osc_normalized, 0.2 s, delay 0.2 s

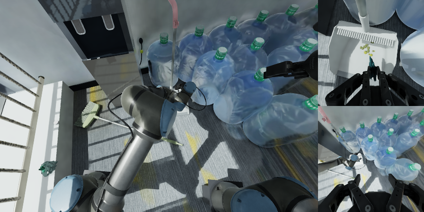R 381 -375 726, 49 1 -87, 2 -100 0, 88. L 647 -124 92, 25 11 -96, 41 -91 0, 24. Camera 75 -31 1065, 47 7 -88, 7 -100 -5

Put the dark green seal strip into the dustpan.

[0.000, 0.000, 0.000, 0.000, 0.000, 0.000, -1.00, 0.052, 0.010, -0.137, 0.000, 0.000, 0.000, 1.00]
